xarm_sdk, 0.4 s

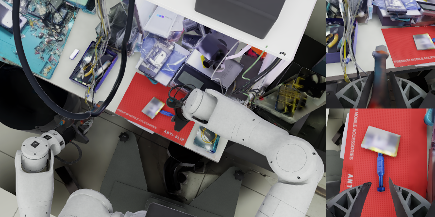R 405 89 75, 3 34 -94, 100 -7 0, 32. L 296 382 88, 75 -28 -59, -30 -95 7, 28. Camera 129 41 1261, 23 8 -97, 31 -95 0
right.set_servo_cartesian([404.6, 89.2, 75.4, 179.9, -20.0, 86.1])
right.set_gripper_position(333)
left.set_servo_cartesian([295.7, 382.4, 87.7, 173.5, -53.3, -12.5])
left.set_gripper_position(288)

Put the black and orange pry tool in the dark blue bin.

right.set_servo_cartesian([406.3, 92.0, 76.4, 179.9, -19.9, 85.9])
right.set_gripper_position(331)
left.set_servo_cartesian([321.3, 479.5, 93.6, 165.0, -50.4, -5.3])
left.set_gripper_position(0)
